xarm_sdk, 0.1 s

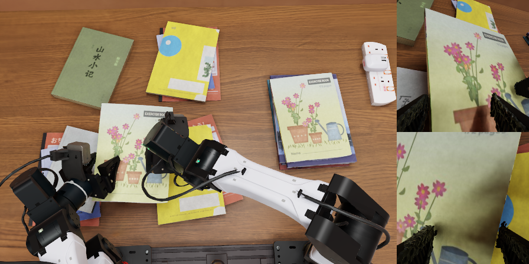R 241 120 111, 30 44 -85, 12 -90 -42, 58. L 230 249 131, 77 -39 -51, -24 -91 34, 58. Camera 32 35 897, 32 -1 -95, -3 -100 0
right.set_servo_cartesian([241.3, 119.9, 111.4, -153.4, -18.9, -1.3])
right.set_gripper_position(553)
left.set_servo_cartesian([230.4, 249.4, 130.9, 146.3, -52.2, 13.2])
left.set_gripper_position(548)

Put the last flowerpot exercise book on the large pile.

right.set_servo_cartesian([236.4, 115.1, 153.3, -145.0, -20.8, 0.9])
right.set_gripper_position(548)
left.set_servo_cartesian([229.1, 194.3, 134.7, 135.7, -47.1, 17.9])
left.set_gripper_position(546)
